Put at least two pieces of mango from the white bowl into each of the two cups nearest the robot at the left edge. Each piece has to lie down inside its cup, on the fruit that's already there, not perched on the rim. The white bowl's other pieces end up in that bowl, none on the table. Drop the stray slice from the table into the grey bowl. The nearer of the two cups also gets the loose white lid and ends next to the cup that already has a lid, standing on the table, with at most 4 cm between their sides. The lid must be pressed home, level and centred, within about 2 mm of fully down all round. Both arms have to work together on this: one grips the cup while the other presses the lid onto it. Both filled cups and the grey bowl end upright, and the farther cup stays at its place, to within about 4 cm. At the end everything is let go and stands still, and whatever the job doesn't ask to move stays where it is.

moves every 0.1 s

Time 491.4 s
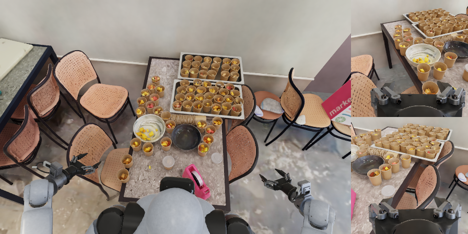C556 R618760345478557579596497529090e606728205 L399755359544553572586498449090e390726219

L502501502e498499502
L507504506499503501500e491498508
L516509512498507501500e482495517
L523513518497510502500e474493525
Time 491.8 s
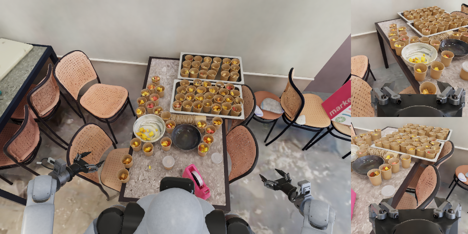C556 R618760345478557579596497529090e606728205 L403758363548555568582498443090e385725224

L527517522496511503500e469491534
L534521524496514503500e466488542
L540526524495516504500e465485550
L544531522494517506500e466483557
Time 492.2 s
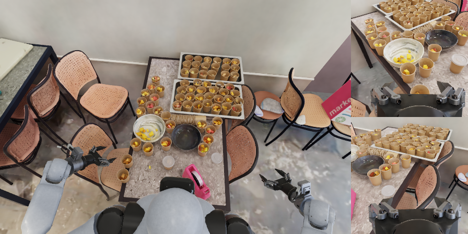C556 R618760345478557579596497529090e606728205 L418767373557562553569499428090e373719242

L547533518493518507500e469481564
L548536514493519508500e474479569
L546539510493519509500e480477572
L544541504493519510500e487476573
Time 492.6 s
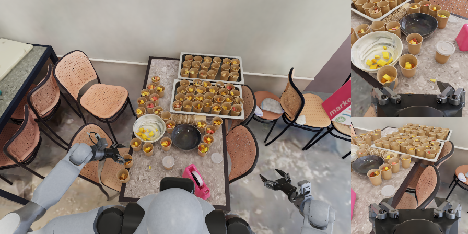C556 R618760345478557579596497529090e606728205 L439781378560574531547499412090e364711271

L540541500494519511500e495476573
L535541495495518512500e502477571
L530539493495517512500e508479567
L522535492496516512500e512478561
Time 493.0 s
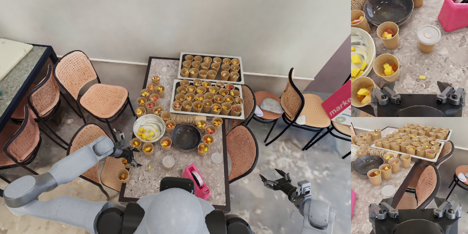C556 R618760345478557579596497529090e606728205 L453797376552585511523498403090e366701299

L516531493497515511500e515481554
L511527493497513509500e516484545
L507522495498510508500e515487536
L503517496499507506500e512490525
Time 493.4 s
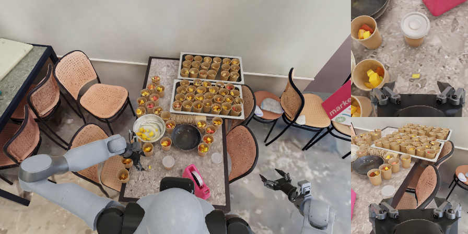C556 R618760345478557579596497529090e606728205 L459807374542591500506497400090e372695316

L501510498500504504500e507494514
L499504500e503498505
hold
hold
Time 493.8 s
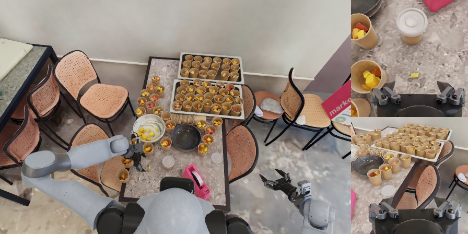C556 R618760345478557579596497529090e606728205 L459808373539592499503497400090e374694319

hold
hold
hold
hold
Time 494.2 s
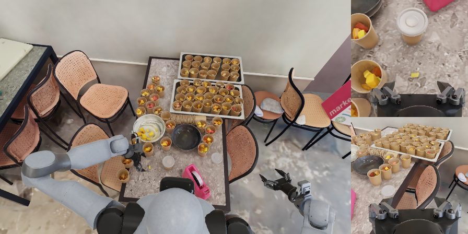C556 R618760345478557579596497529090e606728205 L459808374539592499504498400090e374694319

hold
L501501500501508500460
L502502500501516501460
L501502502501518503460
